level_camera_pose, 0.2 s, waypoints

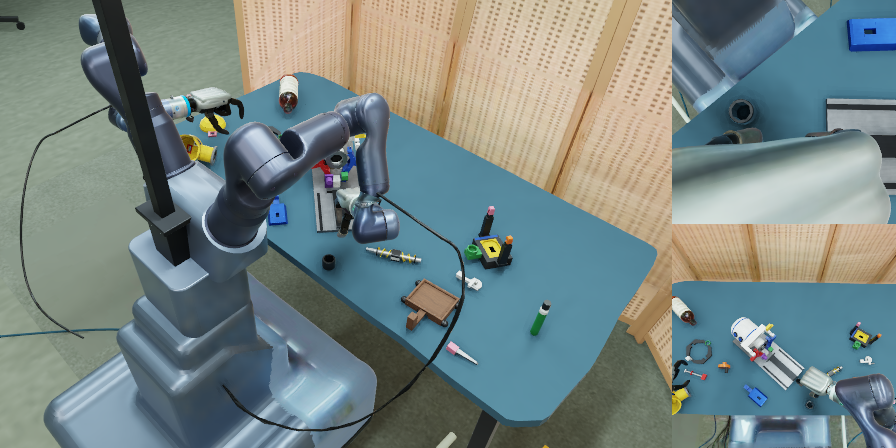R 26 911 949, -42 91 -1, -9 -3 99, 41, tips -12 88 124, -27 122 149, -30 77 98, -43 78 81, -58 81 72. L -282 866 1321, 58 82 -5, 57 -35 75, 58, tips -2 83 129, 14 129 150, 17 78 90, 32 83 76, 51 85 69. Camera 994, 1 69 72, 100 -1 0
R506728487458591499491497599041t500500500i500500500m500500500r500500500l500500500 L429717580558582495557465575058t500500500i500500500m500500500r500500500l500500500

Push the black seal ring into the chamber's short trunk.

R505728482459591496482497598047 L430716580558582495557465575060i500499500
